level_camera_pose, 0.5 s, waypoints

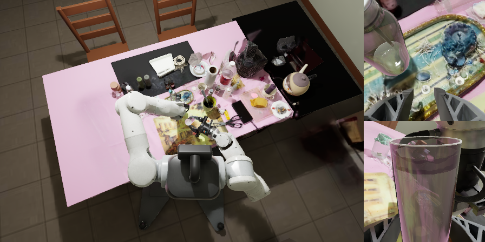R 69 1172 388, -81 23 55, 38 -50 78, 43. L -8 1222 524, 5 84 54, 100 0 -10, 22. Camera 1272, 1 95 31, 100 -1 0
R517793347419523555538450578043 L498805381505584554600500490022

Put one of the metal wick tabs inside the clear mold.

R517793347419523554538450578025 L498814383505584554600500491022
